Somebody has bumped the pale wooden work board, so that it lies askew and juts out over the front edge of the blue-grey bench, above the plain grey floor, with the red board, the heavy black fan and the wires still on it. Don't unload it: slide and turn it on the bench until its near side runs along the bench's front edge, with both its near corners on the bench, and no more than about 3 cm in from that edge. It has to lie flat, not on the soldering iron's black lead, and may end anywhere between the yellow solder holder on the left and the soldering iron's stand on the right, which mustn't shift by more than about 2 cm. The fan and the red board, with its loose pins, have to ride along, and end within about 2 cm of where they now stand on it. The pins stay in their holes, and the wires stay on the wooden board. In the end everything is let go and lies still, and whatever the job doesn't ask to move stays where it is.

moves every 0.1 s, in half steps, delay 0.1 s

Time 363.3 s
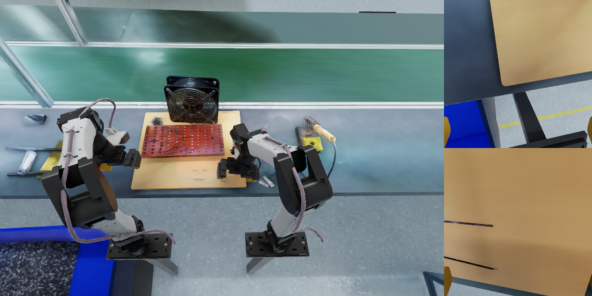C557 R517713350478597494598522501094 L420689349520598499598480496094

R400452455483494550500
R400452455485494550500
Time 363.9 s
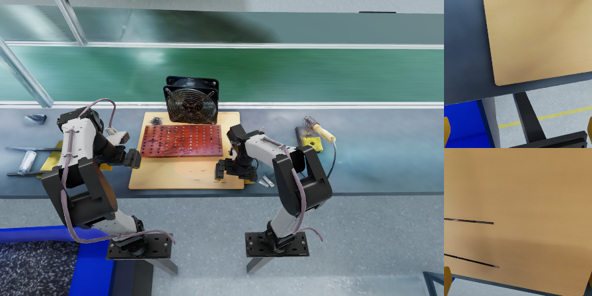C557 R514713348478597492598522499094 L420689349520598499598480496094

R438474472494494533500
R462490483498494520500
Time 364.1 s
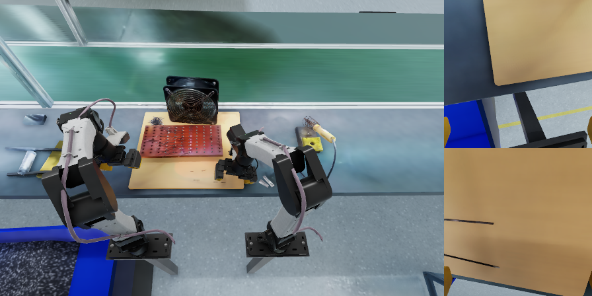C557 R514713348478597493598522499094 L420689349520598499598480496094

R462490483498494520500
R489486494504494511500
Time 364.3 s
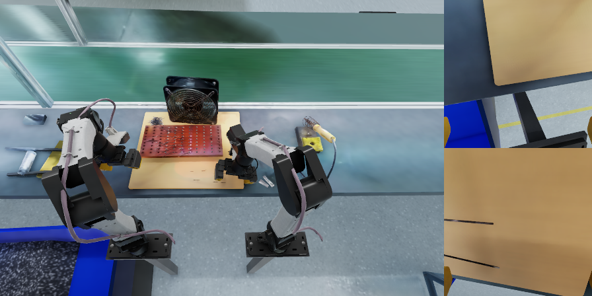C557 R514713348478597493598522498094 L420689349520598499598480496094

R517482505508496499500
R534480514513496494500
R536440513513494494500
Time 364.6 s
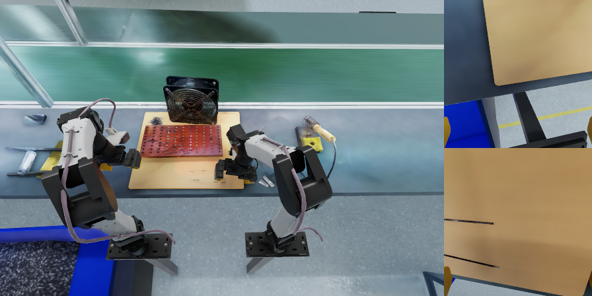C557 R515712349478597494597522500094 L420689349520598499598480496094

R539402509509496494500
R530372512513496496500
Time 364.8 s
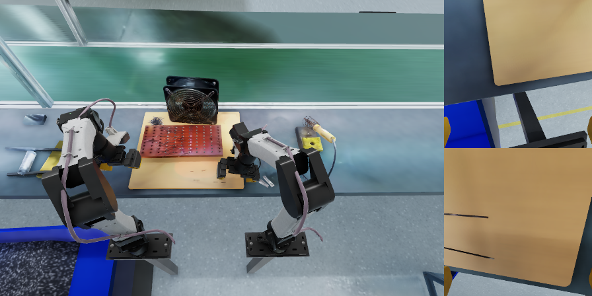C557 R518706348480597491598520499094 L420689349520598499598480496094

R525360519516496499500
R520406514513496498500
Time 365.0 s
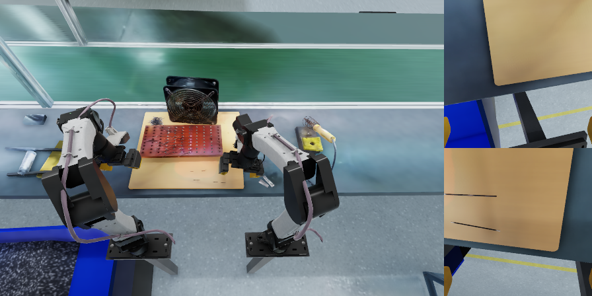C557 R519694349479598494598521500094 L420689349520598499598480496094

R514454511511496498500
R514490501505496497500
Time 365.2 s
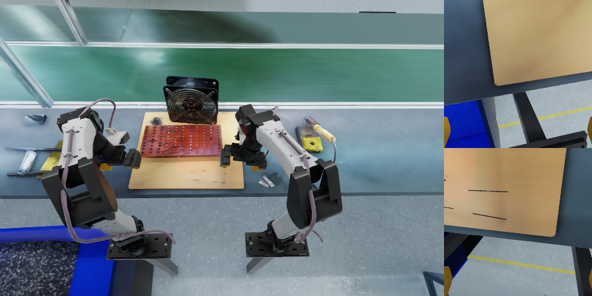C557 R519689351478597497598522501094 L420689349520598499598480496094

R515496497503498494500
R515496497503498494500
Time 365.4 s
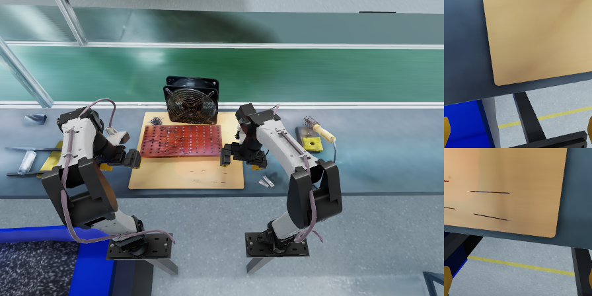C557 R519689351478597496598522501094 L420689349520598499598480496094

R513496496
R511496496
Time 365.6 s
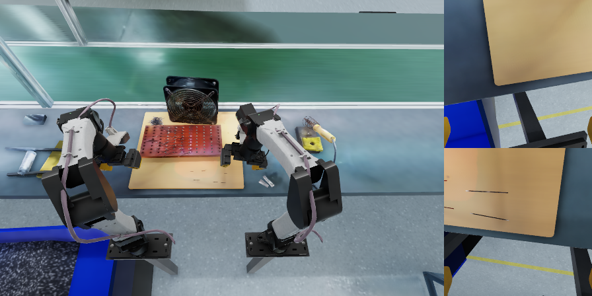C557 R520689351479598496598521502094 L420689349520598499598480496094

R509496498
R507496497
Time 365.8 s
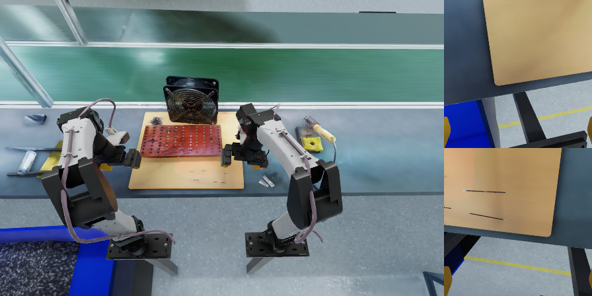C557 R520689351480598497598520502094 L420689349520598499598480496094

R505500497
hold
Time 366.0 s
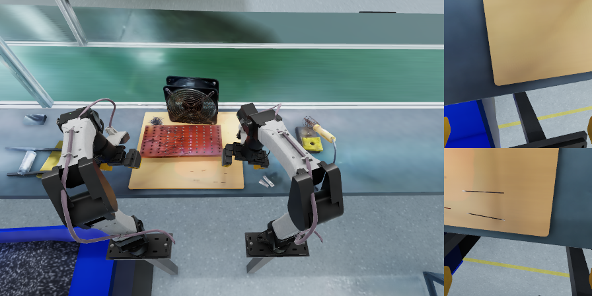C557 R521688351480598498598520502094 L420689349520598499598480496094

hold
hold
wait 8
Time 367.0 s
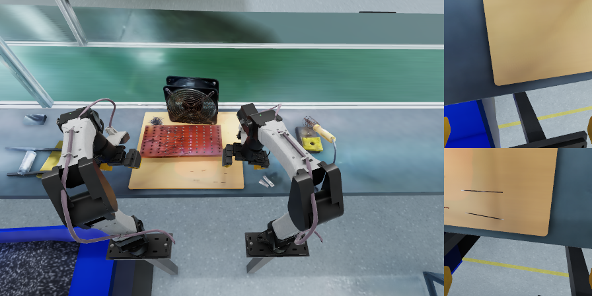C557 R521689350480598498598520502094 L420689349520598499598480496094

hold
hold
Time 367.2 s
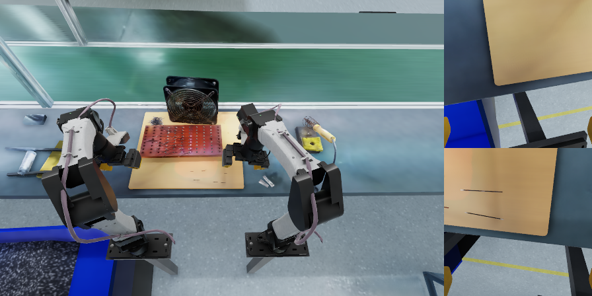C557 R521689350480598497598520502094 L420689349520598499598480496094

hold
hold
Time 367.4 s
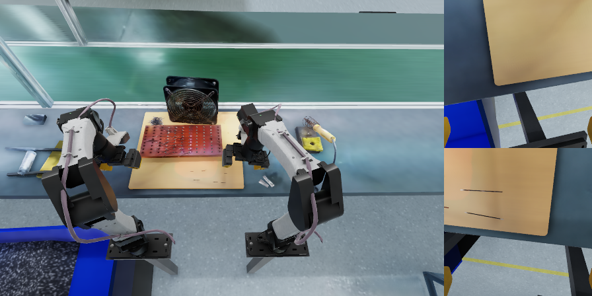C557 R521689350480598497598520502094 L420689349520598499598480496094

hold
hold
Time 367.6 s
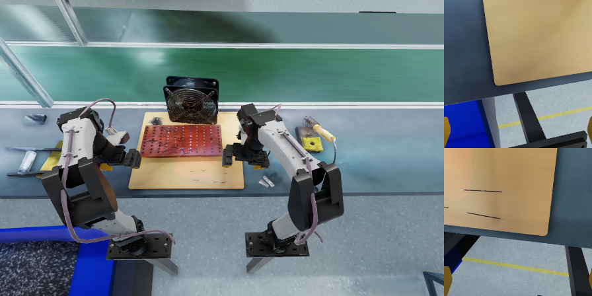C557 R521689350480598497598520502094 L420689349520598499598480496094

hold
hold
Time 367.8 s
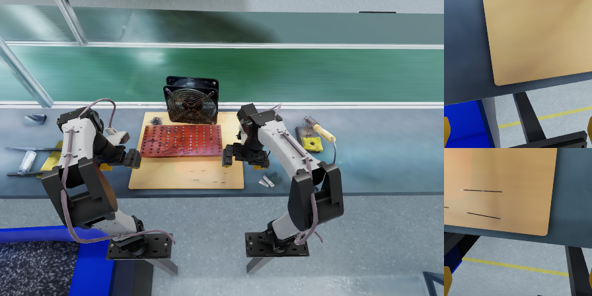C557 R521689350480598497598520502094 L420689349520598499598480496094

done
